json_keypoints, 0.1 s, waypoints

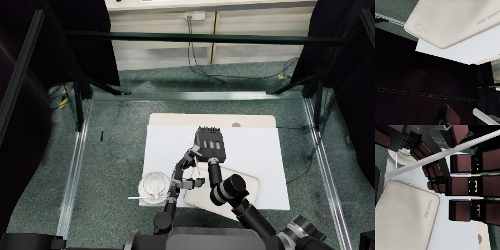R 533 31 321, 43 86 -27, 64 -51 -57, 13, tips -21 93 160, -35 110 140, -41 123 111, -38 144 87. L 419 -10 262, 60 -62 50, -49 22 85, 118, tips -32 -92 163, 55 -217 211, 51 -244 186, 49 -261 153. Camera -5 42 1524, 49 2 -87, 3 -100 0
{"right": {"points": [480.9, -71.5, 353.6, 522.4, 39.9, 330.4, 543.9, 23.0, 311.4], "thumb": [-21.2, 93.1, 159.6], "index": [-35.3, 109.8, 139.8], "middle": [-40.9, 123.5, 110.8], "ring": [-37.6, 143.8, 87.1]}, "left": {"points": [346.9, 64.6, 201.7, 385.4, 5.1, 320.4, 452.2, -25.0, 204.0], "thumb": [-32.2, -92.3, 163.2], "index": [55.0, -217.0, 210.8], "middle": [51.0, -244.0, 185.8], "ring": [48.6, -261.0, 152.7]}}

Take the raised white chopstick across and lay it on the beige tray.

{"right": {"points": [440.0, -168.0, 252.9, 498.5, -76.1, 199.9, 510.9, -100.5, 181.5], "thumb": [-21.9, 93.0, 159.5], "index": [-34.8, 109.8, 139.8], "middle": [-40.9, 124.3, 111.5], "ring": [-37.6, 143.9, 87.2]}, "left": {"points": [347.4, 65.0, 201.7, 385.4, 5.2, 320.4, 452.4, -24.7, 204.7], "thumb": [-31.7, -92.7, 162.9], "middle": [51.2, -244.1, 185.8]}}
